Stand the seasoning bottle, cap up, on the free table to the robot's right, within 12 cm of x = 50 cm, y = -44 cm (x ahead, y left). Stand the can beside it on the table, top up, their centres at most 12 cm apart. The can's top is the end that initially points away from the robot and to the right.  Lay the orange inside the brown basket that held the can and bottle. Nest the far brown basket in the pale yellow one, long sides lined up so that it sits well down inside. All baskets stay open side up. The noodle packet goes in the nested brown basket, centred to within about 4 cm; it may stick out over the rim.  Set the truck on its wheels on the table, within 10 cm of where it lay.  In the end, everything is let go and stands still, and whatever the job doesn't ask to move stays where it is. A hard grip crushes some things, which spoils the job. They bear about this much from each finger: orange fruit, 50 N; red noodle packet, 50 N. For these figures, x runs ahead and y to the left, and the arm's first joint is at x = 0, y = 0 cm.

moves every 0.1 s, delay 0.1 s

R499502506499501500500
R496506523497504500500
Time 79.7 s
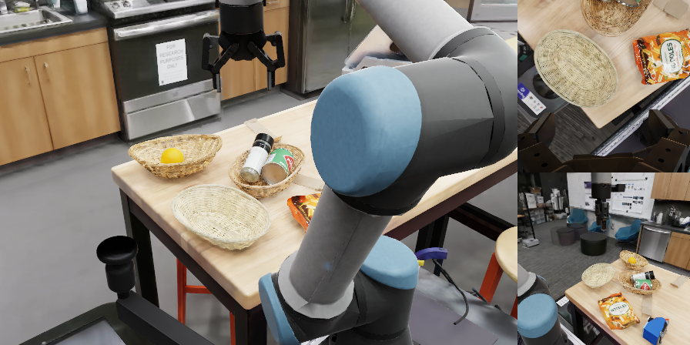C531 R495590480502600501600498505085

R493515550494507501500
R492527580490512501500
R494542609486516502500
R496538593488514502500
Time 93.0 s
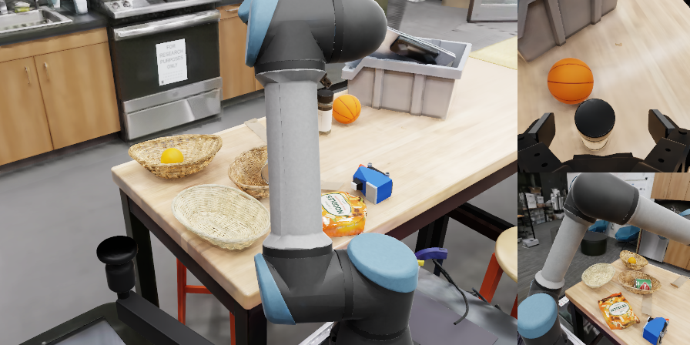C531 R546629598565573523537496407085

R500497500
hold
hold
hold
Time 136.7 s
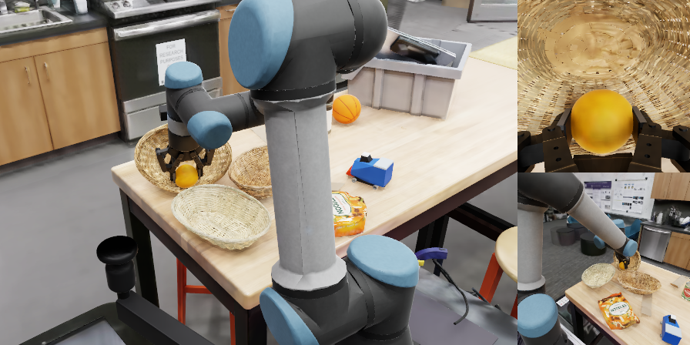C531 R458664527492596526596500529050

R502504501499500500460
R502504500
R502504500
R502504500
R502504500
R504492497
R505479494
R511471495
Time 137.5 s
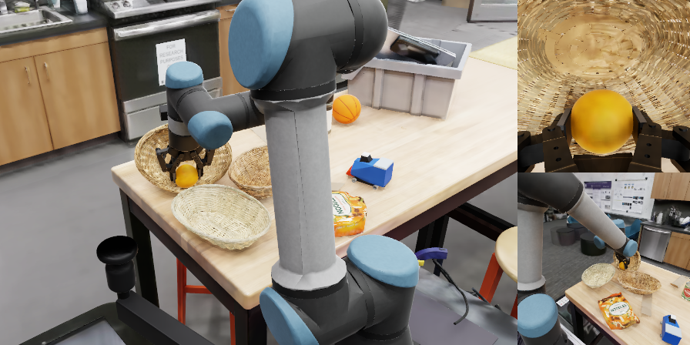C531 R458663527492596525596500529050

R517466497
R530458501
R542451505
R551444507
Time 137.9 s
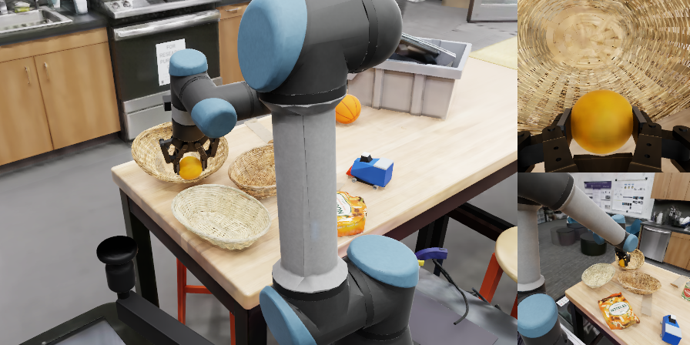C531 R462656526492597525596500529050

R558440508
R546453507
R532467505
R518480503
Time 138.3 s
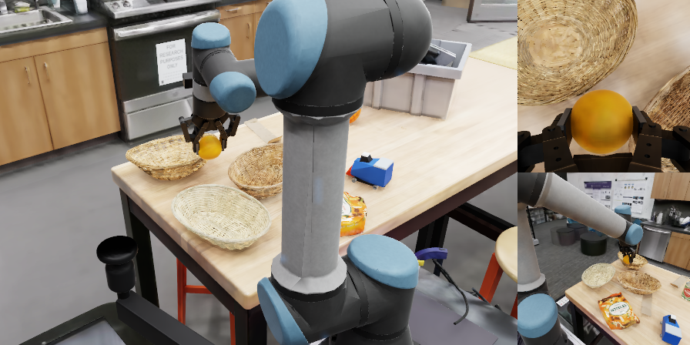C531 R474643527492597524596500529050

R509489503
R505494502
R502497502
R500499502
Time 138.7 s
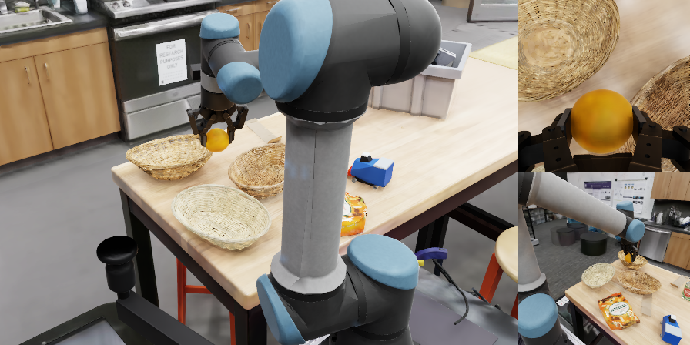C531 R477639528492597525596500529050

hold
hold
R499502500
R499502500
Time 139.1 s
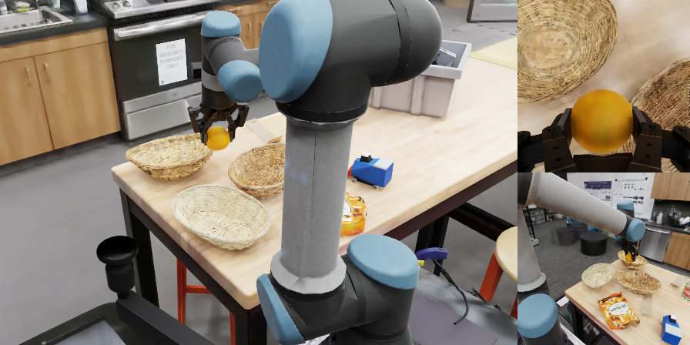C531 R477639528492597525596500529050

R499502499
R499502499
R499502499
R499502499
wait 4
R519508504
R560525511
R598540514
R607543512
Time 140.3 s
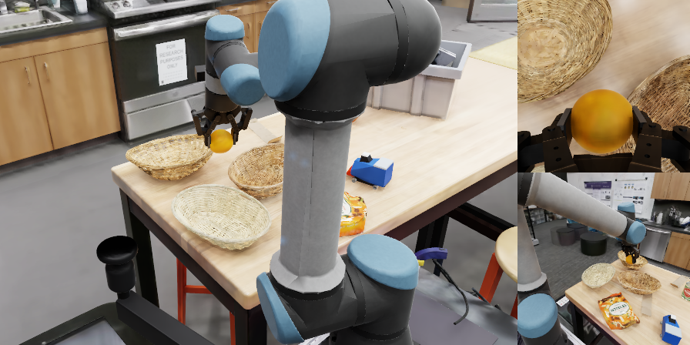C531 R482642529492597524596500529050

R586533508
R557521503
R532510501
R516503501
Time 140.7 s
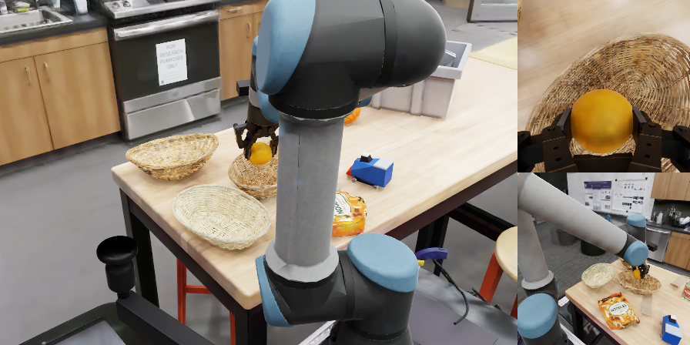C531 R503651531492597524596500529050

R508500501
R504498501
R502498501
R501498501
